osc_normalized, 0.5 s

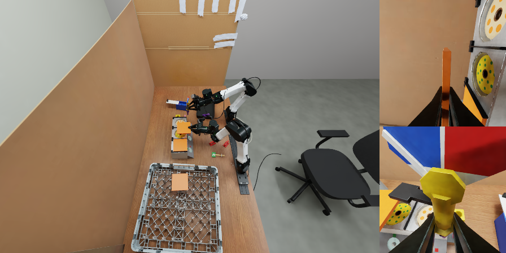R 387 -208 237, 94 13 -32, 13 -99 -1, 23. L 379 -35 184, 99 -15 1, 0 -4 -100, 8. Camera 379 622 1060, 0 -61 -79, -100 0 0

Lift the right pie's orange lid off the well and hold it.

[-0.248, -0.262, -0.059, -0.010, 0.066, -0.066, 1.00, 0.022, -0.326, -0.036, -0.062, 0.003, 0.001, 1.00]
